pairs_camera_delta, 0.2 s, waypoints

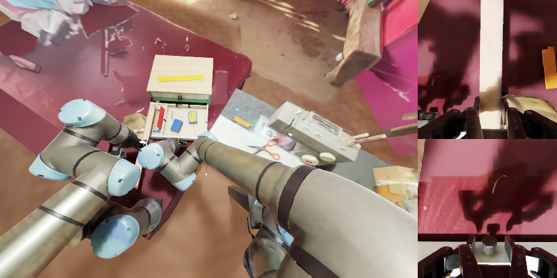R -177 19 667, 0 -12 99, -100 -6 -1, 49. L -330 42 578, -4 34 94, -100 -6 -2, 34. Camera 680, 2 -30 -95

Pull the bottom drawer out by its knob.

R: position x=+5 y=-9 z=-16 rotation rx=-0.5 ry=+0.0 rz=+0.0 grip=+1 | L: position x=+2 y=-16 z=-36 rotation rx=+0.0 ry=+0.2 rz=+0.8 grip=-34
